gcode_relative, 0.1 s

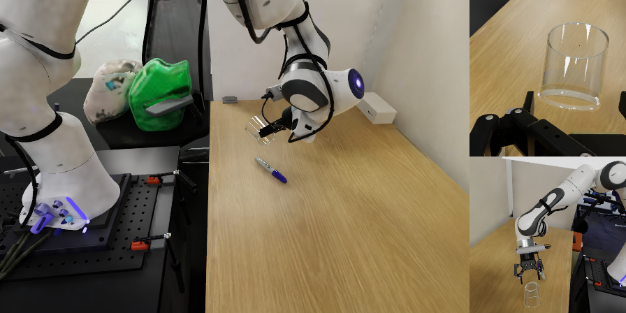R 518 235 67, -39 59 -71, 85 52 -3, 87. Camera 338 -456 529, 7 77 -63, 100 -9 -1

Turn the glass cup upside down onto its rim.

G91 G1 X0.0 Y0.0 Z0.0 A-0.1 B0.0 C0.2 S87.6
